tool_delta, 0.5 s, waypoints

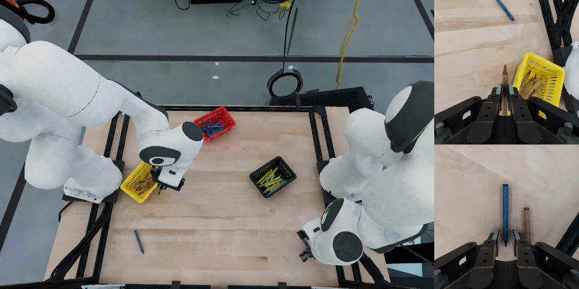R 334 994 56, 6 100 3, 89 -7 45, 18. L -208 909 273, -42 88 -21, -89 -35 28, 8. Camera 1016, -1 90 44, 100 1 0

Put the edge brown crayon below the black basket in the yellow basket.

R500500500500500500499 L467578535493504507492
